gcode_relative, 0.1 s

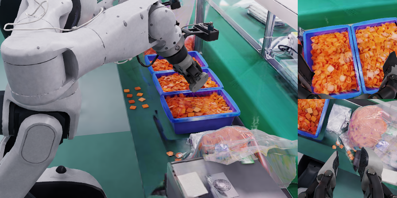R 379 -283 298, 53 21 -82, 36 -93 0, 36. L 460 262 214, 81 -7 -58, -11 -99 -3, 121. Camera 107 -1176 787, 14 85 -51, 99 -16 0

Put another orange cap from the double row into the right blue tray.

T1 G91 G1 X0.0 Y0.0 Z0.0 A0.0 B0.0 C0.0 S37.3
T2 G91 G1 X0.0 Y0.0 Z0.0 A0.0 B0.0 C0.0 S117.1
